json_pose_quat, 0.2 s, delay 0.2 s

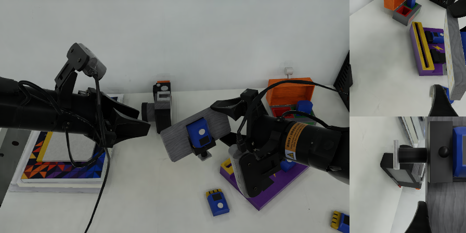R 352 -39 183, 63 68 -38, 28 25 93, 62. L 322 106 228, 29 -79 -54, -85 -47 23, 38. Camera 6 29 581, 67 3 -74, 0 -100 -4
{"right": {"position": [0.352, -0.039, 0.183], "rotation": [0.196, 0.318, 0.766, 0.524], "gripper": 0.062}, "left": {"position": [0.322, 0.106, 0.228], "rotation": [0.327, 0.783, -0.395, 0.352], "gripper": 0.038}}

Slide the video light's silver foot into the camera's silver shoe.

{"right": {"position": [0.367, -0.024, 0.200], "rotation": [0.211, 0.273, 0.758, 0.554], "gripper": 0.046}, "left": {"position": [0.321, 0.107, 0.229], "rotation": [0.331, 0.781, -0.394, 0.355], "gripper": 0.037}}
